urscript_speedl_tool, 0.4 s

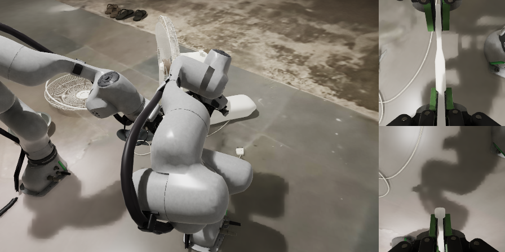R -2 705 725, -32 94 -11, 30 -1 -95, 11. L -95 715 695, 45 89 13, 29 -1 -96, 12. Camera 1008, 0 68 73, 100 0 0

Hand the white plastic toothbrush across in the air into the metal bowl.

speedl(in_tool([-0.001, -0.001, -0.002, 0.00, 0.00, -0.01]), a=5) # right
rq_move(240) # right
speedl(in_tool([0.001, 0.001, -0.001, 0.00, 0.00, 0.00]), a=5) # left
rq_move(255) # left
